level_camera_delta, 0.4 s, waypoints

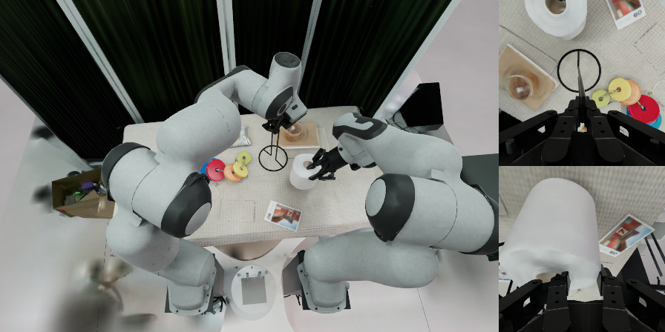R 245 962 467, -62 78 -11, 18 0 -98, 30. L 95 828 580, -1 100 3, -75 1 -66, 4. Camera 1130, 0 89 46, 100 0 0

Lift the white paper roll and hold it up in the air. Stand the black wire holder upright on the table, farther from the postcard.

R500433494500501502470 L502454495496501499496
